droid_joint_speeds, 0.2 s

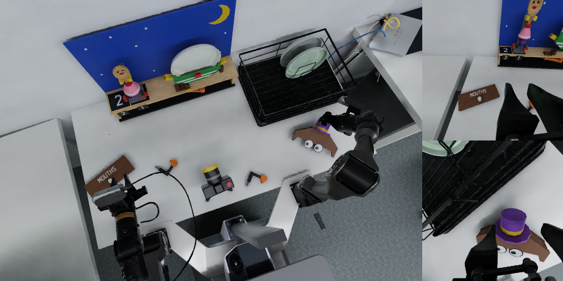R joints -56 83 -44 24 47 -31, 209 -481 100, 34 0 -94, -59 -78 -21, 75. L joints 0 28 -32 4 35 -5, 215 307 266, 89 5 -45, 5 -100 -1, 31. Camera 23 72 1080, 26 -8 -96, -32 -95 0

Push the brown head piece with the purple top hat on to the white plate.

[0.06, 0.11, 0.05, 0.06, -0.17, -0.03, 0.27, 0.00, 0.00, 0.00, 0.00, 0.00, 0.00, 0.69]
